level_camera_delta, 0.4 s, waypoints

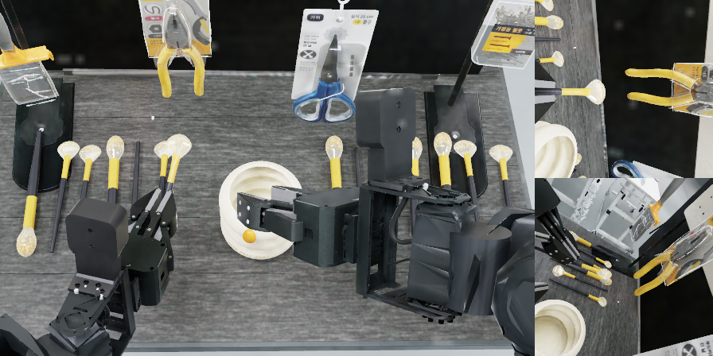R 15 644 310, -67 57 47, 74 51 43, 38. L -102 739 352, 25 35 90, 97 -7 -24, 7. Camera 875, 2 88 47, 100 -3 0

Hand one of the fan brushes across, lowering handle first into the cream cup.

R441493523491495521499 L504444456532517490493
